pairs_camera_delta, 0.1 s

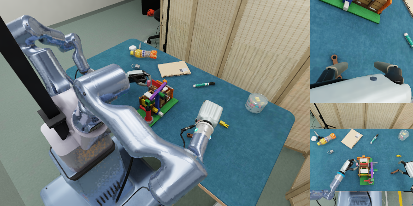R 203 47 794, -16 15 98, 48 -85 21, 49, tips -6 62 135, -4 131 142, -12 86 85, -30 85 81, -49 91 78. L -37 -108 994, 74 59 -31, 65 -54 54, 24, tips -8 71 134, -6 119 141, 5 86 86, 23 87 81, 41 93 79. Camera 780, 0 -68 -73

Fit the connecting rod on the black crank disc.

R: grip=+5 thumb thumb_x=+0 thumb_y=+1 thumb_z=+0 index index_x=+0 index_y=+0 index_z=+0 middle middle_x=+0 middle_y=+0 middle_z=+0 | L: position x=+0 y=-2 z=-1 rotation rx=+0.1 ry=+0.1 rz=-0.1 grip=+5 thumb thumb_x=+0 thumb_y=+1 thumb_z=+0 index index_x=+0 index_y=-1 index_z=+0 ring ring_x=+0 ring_y=+0 ring_z=+0
